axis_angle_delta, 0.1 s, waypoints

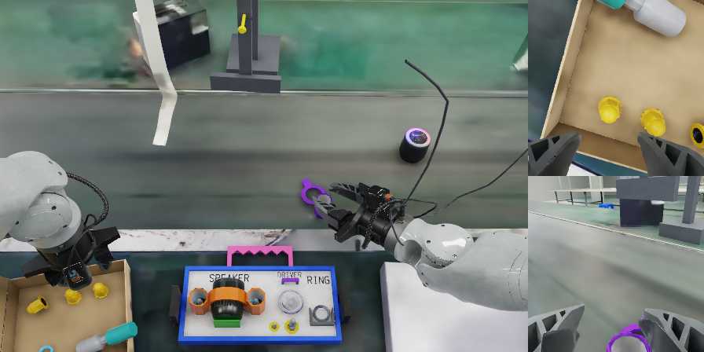R 507 -123 79, 67 70 -25, 71 -70 -7, 45. L 338 304 84, 0 1 -100, -47 88 0, 41. Camera 0 11 855, 58 -1 -81, 0 -100 1

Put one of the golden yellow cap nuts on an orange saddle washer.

right position: -0.6 -0.9 1.5; rotation: 0.10 -0.99 -0.09 0.5; gripper: 4.6
left position: 0.0 0.0 0.0; rotation: -0.25 -0.14 0.96 0.8; gripper: 4.1
